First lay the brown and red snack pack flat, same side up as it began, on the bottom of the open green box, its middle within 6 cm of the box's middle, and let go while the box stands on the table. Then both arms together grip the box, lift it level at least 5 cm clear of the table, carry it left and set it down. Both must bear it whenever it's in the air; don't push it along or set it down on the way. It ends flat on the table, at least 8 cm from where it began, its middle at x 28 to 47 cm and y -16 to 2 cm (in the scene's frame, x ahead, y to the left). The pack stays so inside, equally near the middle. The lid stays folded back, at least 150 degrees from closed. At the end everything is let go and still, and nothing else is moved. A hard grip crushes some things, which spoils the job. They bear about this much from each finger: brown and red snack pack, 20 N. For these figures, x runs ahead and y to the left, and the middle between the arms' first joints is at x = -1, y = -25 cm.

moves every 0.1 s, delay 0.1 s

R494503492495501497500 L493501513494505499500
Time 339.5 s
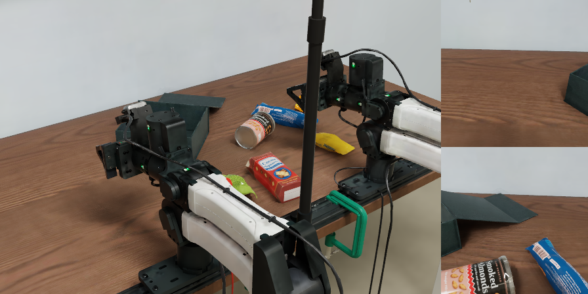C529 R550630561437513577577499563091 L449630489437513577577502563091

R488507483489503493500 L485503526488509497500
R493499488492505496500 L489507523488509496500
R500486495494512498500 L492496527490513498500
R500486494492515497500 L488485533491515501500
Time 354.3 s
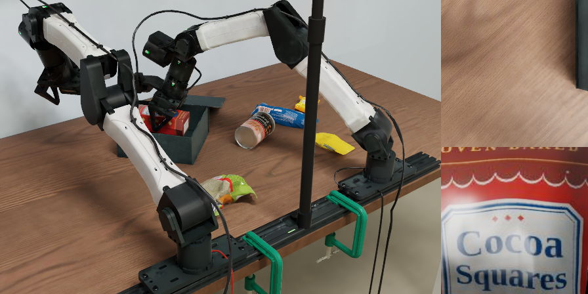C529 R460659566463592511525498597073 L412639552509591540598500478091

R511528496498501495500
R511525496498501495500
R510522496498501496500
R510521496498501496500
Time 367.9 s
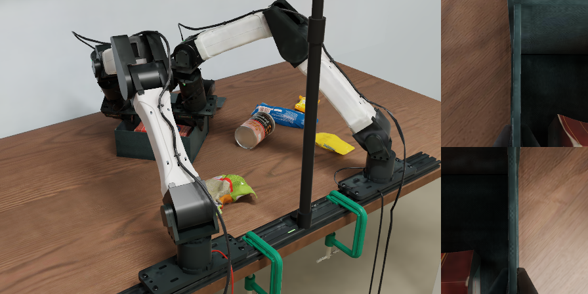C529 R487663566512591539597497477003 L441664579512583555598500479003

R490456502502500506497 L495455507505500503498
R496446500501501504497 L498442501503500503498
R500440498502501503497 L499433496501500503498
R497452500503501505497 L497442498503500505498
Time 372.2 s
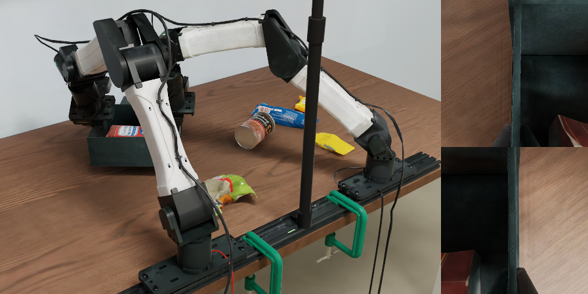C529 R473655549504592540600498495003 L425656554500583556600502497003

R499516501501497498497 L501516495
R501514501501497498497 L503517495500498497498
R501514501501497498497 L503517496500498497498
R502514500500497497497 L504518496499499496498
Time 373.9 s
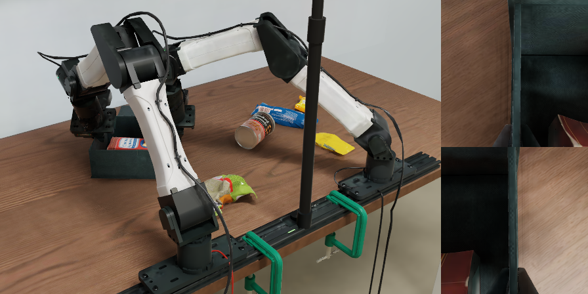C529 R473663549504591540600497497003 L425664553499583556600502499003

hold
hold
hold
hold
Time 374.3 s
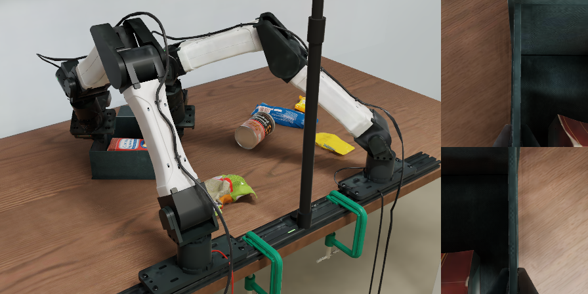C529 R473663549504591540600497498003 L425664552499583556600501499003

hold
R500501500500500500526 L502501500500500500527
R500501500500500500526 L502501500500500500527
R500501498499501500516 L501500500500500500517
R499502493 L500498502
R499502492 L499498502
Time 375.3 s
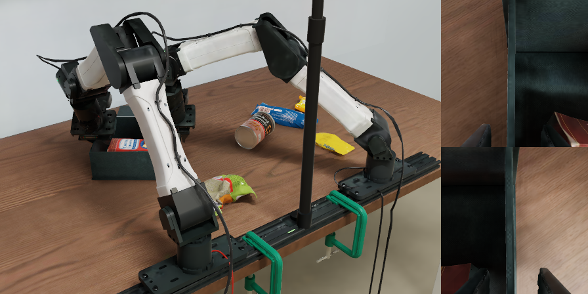C529 R473663551504591542600497498028 L425665552500583556600501499029

R487451483499500507500 L493446495505500504500
R494447478499500504500 L496433487503499502500
R503449476498500499500 L497425485503500502500
R499463483 L495439493504500503500
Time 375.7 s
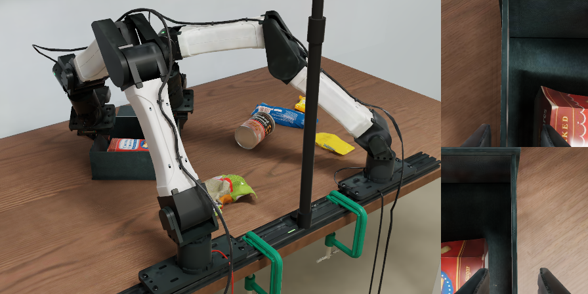C529 R473650547506591542600495498028 L427657547503585552600497499029

R493484490499501505500 L493457501506500504500
R494498494499501503500 L495474504505500504500
R498501494 L496479502504500503500
R498500494 L496480502504500503500
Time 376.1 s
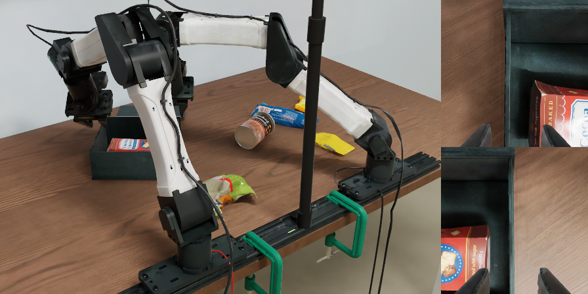C529 R473643545505591542600496498028 L426649545502584554600498499029

R497498494 L496480502504500503500
R497496494 L496480502504500503500
R498496495 L497483502503500502500
R498496497 L498489502
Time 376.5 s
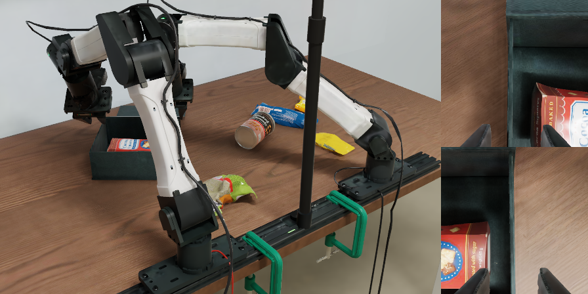C529 R473644544505591541600496497028 L425646546501583555600500499029

R499497500 L499496501
R500498501
hold
hold
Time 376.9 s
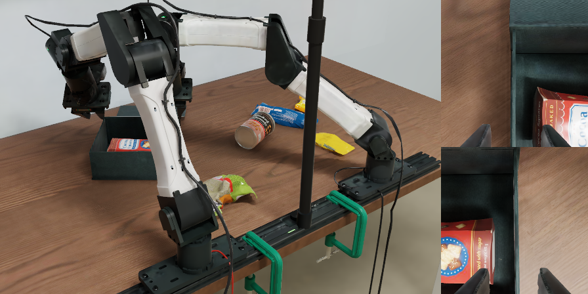C529 R472643543504591541600497497028 L425644546500583557600500499029

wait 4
L500502500
L500502500
L500502500
hold
R500498501
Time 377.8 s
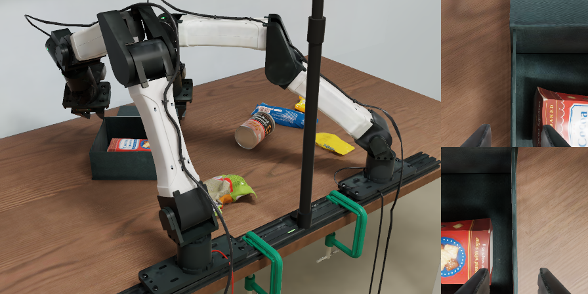C529 R472644543504591541600496497028 L425644546500583556600500499029

R500497500 L500502500
R499497501
R499497501
R499497500
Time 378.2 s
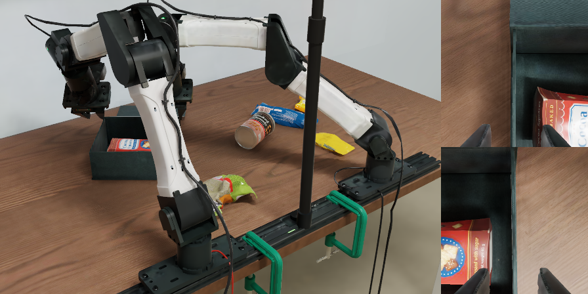C529 R472644543504591541600496497028 L425644546500583556600500499029

R499497500 L500502500
R499497500
R499497500
R499497500
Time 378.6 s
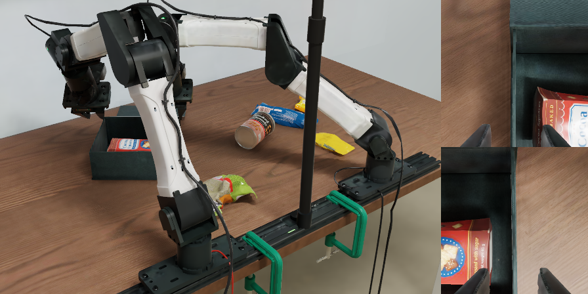C529 R472644543504591541600496497028 L425644546500583556600500499029

R499497501
R499497501
R499498500
R499498500
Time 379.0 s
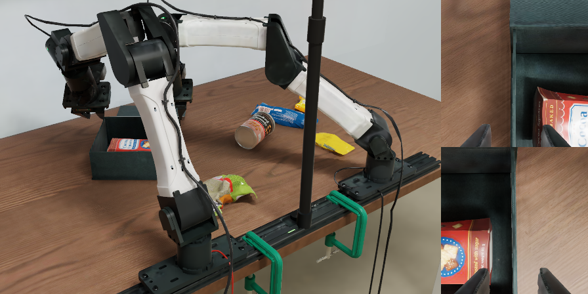C529 R472644543504591541600496497028 L425644546500583556600500499029

done
